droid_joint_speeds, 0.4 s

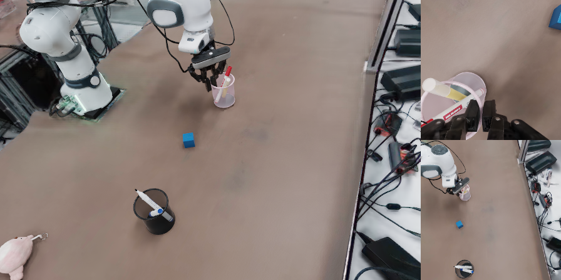R joints 17 6 -3 -142 3 150 59, 469 129 92, 3 3 -100, -71 -71 -4, 3. Camera 878 -596 738, -35 57 -74, 91 41 -12

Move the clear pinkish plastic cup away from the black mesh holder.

[-0.01, 0.00, 0.01, 0.00, 0.00, 0.00, 0.00, 1.00]
